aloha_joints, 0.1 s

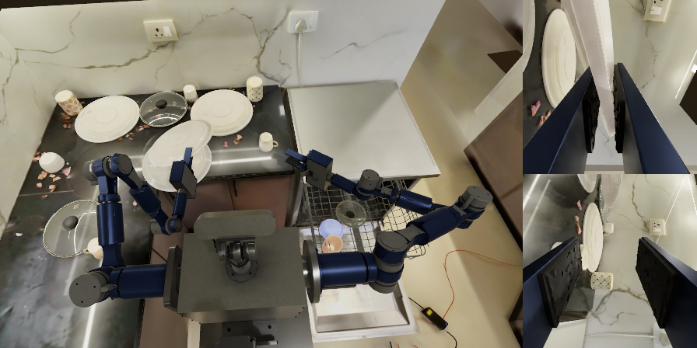R joints -27 24 12 -127 1 13 -16, 461 -178 140, 66 74 -14, 9 10 99, 40. L joints -24 86 74 -133 4 111 103, 519 214 129, 99 -9 6, -5 9 99, 8. Camera -167 -45 1032, 53 -2 -85, -6 -100 -1
[-0.415, 1.494, 1.291, -2.319, 0.063, 1.935, 1.789, 0.10, -0.472, 0.425, 0.202, -2.208, 0.016, 0.221, -0.282, 0.46]

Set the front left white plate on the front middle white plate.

[-0.271, 1.589, 1.146, -2.255, -0.188, 2.101, 1.914, 0.01, -0.472, 0.425, 0.202, -2.208, 0.016, 0.221, -0.282, 0.47]
